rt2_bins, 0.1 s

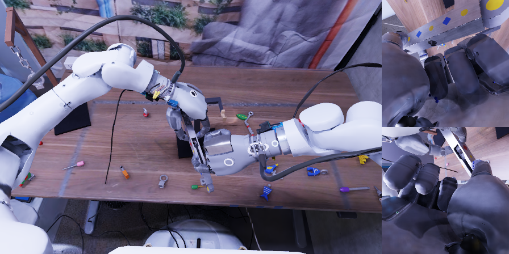R 355 -11 311, 66 40 -64, 41 -90 -14, 41, tips -52 -139 241, -50 -191 241, -19 -135 143, 4 -133 146, 21 -137 140. L 418 31 282, -4 8 -100, 44 -89 -9, 18, tips -77 153 214, -79 181 216, -35 141 113, -14 141 109, 7 145 107. Camera 30 10 881, 58 4 -81, 6 -100 0

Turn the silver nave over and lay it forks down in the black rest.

0 129 131 127 128 128 129 147 128 128 128 128 128 128 128 128 128 128 128 128 128 128 128 128 128 128 128 128 128 255 128 128 128 128 128 128 128 128 128 128 128 128 128 128 128
